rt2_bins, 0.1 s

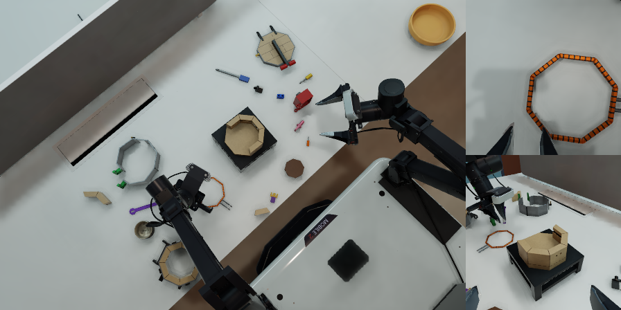R 277 -185 224, 60 76 -25, 78 -62 -1, 88. L 405 212 62, 17 -37 -91, -96 -28 -6, 23. Camera 204 200 1200, 17 -13 -98, -69 -73 -2

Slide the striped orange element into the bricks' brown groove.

0 128 128 128 128 128 128 0 130 127 127 130 131 124 200
